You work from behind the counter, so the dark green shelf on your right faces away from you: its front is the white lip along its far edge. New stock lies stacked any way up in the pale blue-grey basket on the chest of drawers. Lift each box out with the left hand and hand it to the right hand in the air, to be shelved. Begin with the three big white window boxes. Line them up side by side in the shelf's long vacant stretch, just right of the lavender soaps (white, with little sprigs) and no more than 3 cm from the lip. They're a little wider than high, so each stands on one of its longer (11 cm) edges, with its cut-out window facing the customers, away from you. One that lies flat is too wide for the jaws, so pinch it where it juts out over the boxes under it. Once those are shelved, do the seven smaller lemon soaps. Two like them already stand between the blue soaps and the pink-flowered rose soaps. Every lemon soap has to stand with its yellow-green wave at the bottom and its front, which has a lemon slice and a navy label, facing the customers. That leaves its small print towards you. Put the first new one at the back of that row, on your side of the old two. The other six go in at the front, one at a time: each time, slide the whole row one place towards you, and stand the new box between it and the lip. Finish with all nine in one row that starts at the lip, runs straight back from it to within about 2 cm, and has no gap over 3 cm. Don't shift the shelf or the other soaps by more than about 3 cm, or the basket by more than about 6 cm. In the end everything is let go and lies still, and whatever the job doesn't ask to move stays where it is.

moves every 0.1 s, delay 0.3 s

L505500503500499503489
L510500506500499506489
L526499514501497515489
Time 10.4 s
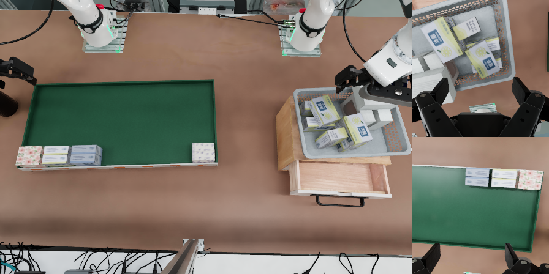C571 R367648339505600507400505493088e360591450 L601651333500600505402499520089e619591446

L539498522501496524500
L557496534500494533500
L569493544500492539500
L572492551499491542500
L570491552499491544500
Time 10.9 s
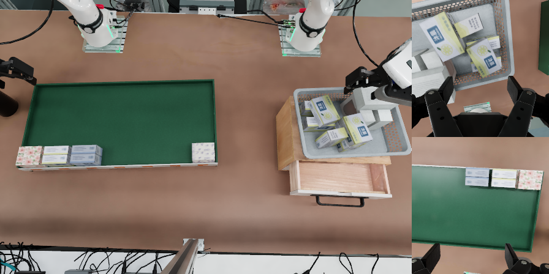C571 R367648339505600507400505493088e360591450 L608653334487599508402485516078e621591447

L563495548498492543500
L557498542498493541500
L547508531498494536500
L540518522499495531500
L529531511499497524500
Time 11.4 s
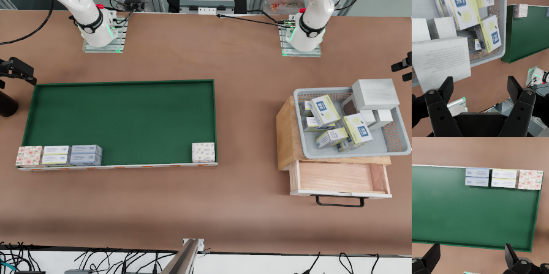C571 R367648339505600507400505493088e360591450 L638651351438579505421438503078e630590453

L520540506499498519500
L510545501498499513500
L502545499498500508500
L498539498497500505500
L497532496497499503500
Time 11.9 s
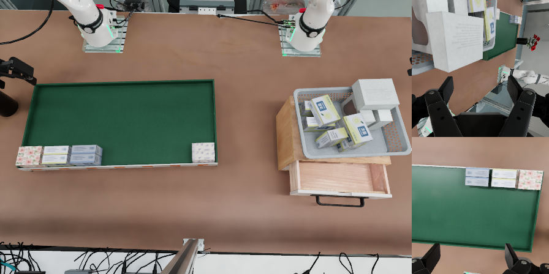C571 R367648339505600507400505493088e360591450 L653661360416555500445417498078e638593446

L497522496496499502500
L497514496496499502500
L497506495496499502500
L497502495496499502500
L498500495496499501500
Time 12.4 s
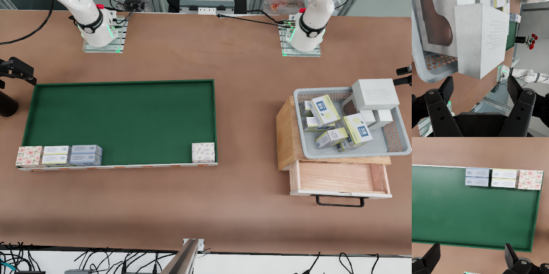C571 R367648339505600507400505493088e360591450 L654676361414551502449414497078e641596440

L498499495496499501500
L498499495497499501500
L498499495497499501500
L498499496497499501500
L498500498
hold
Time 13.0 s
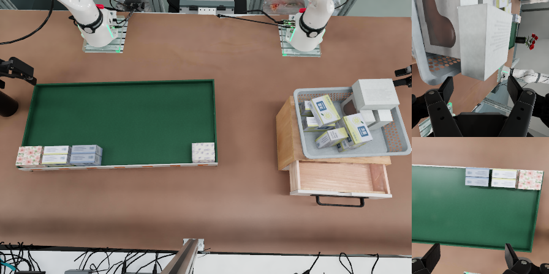C571 R367648339505600507400505493088e360591450 L654677361414551501449414498078e641596439

hold
hold
hold
L500498500
hold
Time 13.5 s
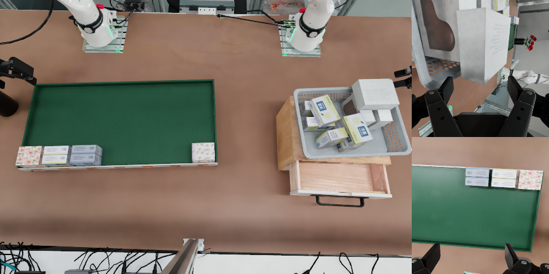C571 R367648339505600507400505493088e360591450 L653677360413550499450413499078e641596439

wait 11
L498502501
L496502501
L492505501
L487507501
L482509502
L479510502
L478510502
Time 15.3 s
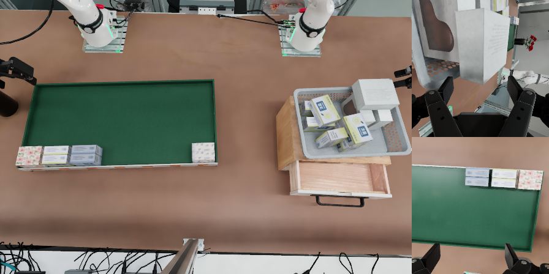C571 R367648339505600507400505493088e360591450 L653677360414550499450414500078e641596440

L478509502500499501500
L480508502
L482507502
L486505501
L489503501
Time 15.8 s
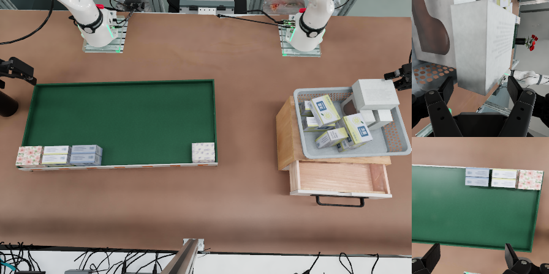C571 R367648339505600507400505493088e360591450 L647681360413550499450413500078e639595441

L493501500
L495500500
L496500500
L496500500
L496500500
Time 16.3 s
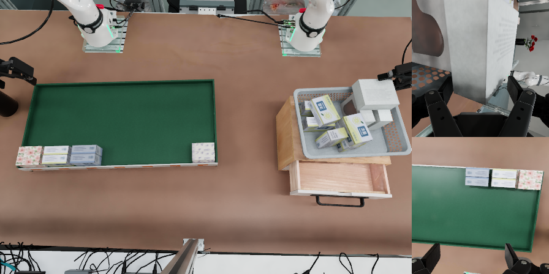C571 R367648339505600507400505493088e360591450 L644683360413550499450413499078e638594442

L497500500
L498500500
hold
hold
hold
hold
